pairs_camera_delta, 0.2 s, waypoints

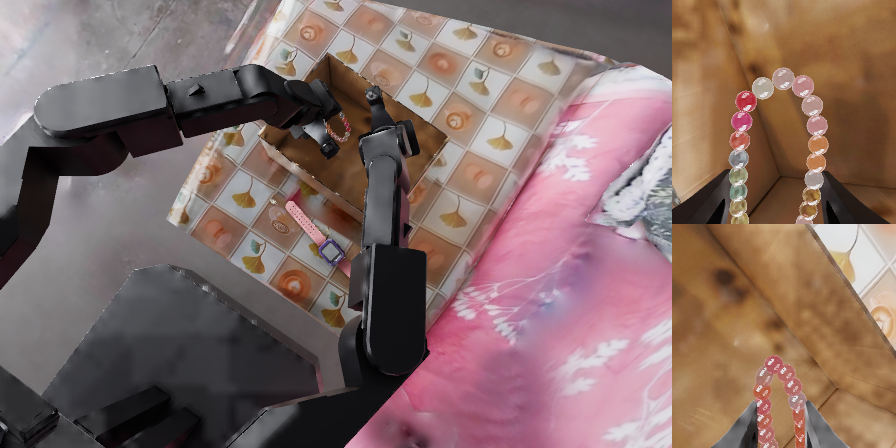R 116 -169 885, 22 -27 94, 92 -25 -29, 24. L -14 -222 893, 47 -10 88, -73 51 45, 49. Camera 947, -1 -19 -98

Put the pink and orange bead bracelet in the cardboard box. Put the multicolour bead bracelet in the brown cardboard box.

R: position x=-3 y=+5 z=+39 rotation rx=-0.4 ry=+0.1 rz=+0.5 grip=-8 | L: position x=+6 y=+14 z=+33 rotation rx=-1.6 ry=+0.3 rz=-0.2 grip=-11
